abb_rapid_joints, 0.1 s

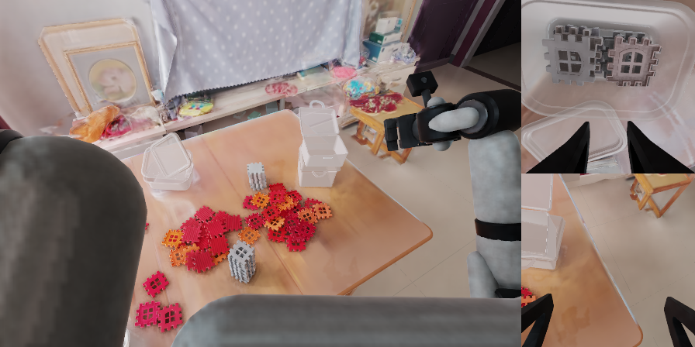R joints -3 23 10 -139 35 89 19, 546 -271 318, 73 -13 -68, 2 -98 21, 89. L joints -24 108 -80 -111 -32 -7 -17, 142 447 97, -1 0 -100, -95 30 1, 30. Torso joints 700. Base. Camera 63 61 681, 69 1 -72, 2 -100 0
T_ROB_R: MoveAbsJ [-3.1,23.1,10.3,-138.8,35.3,89.2,19.5], vmax, fine, tool0;
T_ROB_R: g_MoveTo 89.3;
T_ROB_L: MoveAbsJ [-24.3,108.1,-80.4,-111.1,-31.8,-6.8,-16.6], vmax, fine, tool0;
T_ROB_L: g_MoveTo 30.2;
Set_torso [700.2];
Set_base [0.0,0.0,0.0];

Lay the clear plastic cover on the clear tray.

T_ROB_L: MoveAbsJ [-24.6,105.8,-76.7,-107.5,-26.8,-8.9,-19.7], vmax, fine, tool0;
T_ROB_L: g_MoveTo 32.4;
